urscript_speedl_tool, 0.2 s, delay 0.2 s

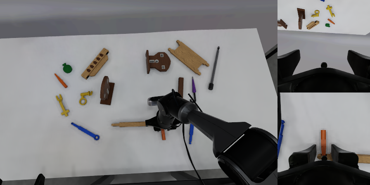R 98 740 93, 3 98 -22, -100 1 -9, 34. L -286 472 -69, -3 53 85, -100 5 -7, 99. Camera 774, 0 95 31, 100 0 0

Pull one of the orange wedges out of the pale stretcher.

speedl(in_tool([-0.002, 0.002, 0.031, 0.00, 0.00, 0.00]), a=5) # right
rq_move(171) # right
speedl(in_tool([0.000, 0.000, 0.000, 0.00, 0.00, 0.00]), a=5) # left
rq_move(0) # left
